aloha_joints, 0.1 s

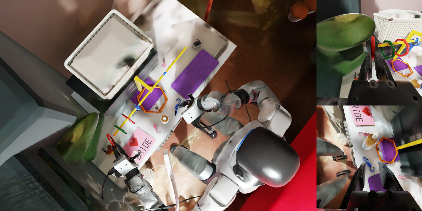R joints -26 -31 47 -36 -15 65 37, 248 -23 98, 42 47 -77, 91 -23 35, 28. L joints -1 81 -13 -9 -76 -5 -4, 353 249 221, 94 -28 -22, -28 -96 4, 5. Camera 246 141 1170, 8 -11 -99, -78 -63 0
[-0.022, 1.420, -0.221, -0.158, -1.329, -0.085, -0.071, 0.07, -0.451, -0.541, 0.812, -0.637, -0.260, 1.141, 0.647, 0.34]

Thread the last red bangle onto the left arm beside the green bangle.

[-0.028, 1.432, -0.207, -0.141, -1.322, -0.095, -0.074, 0.00, -0.633, -0.587, 0.933, -0.540, -0.268, 1.171, 0.754, 0.34]
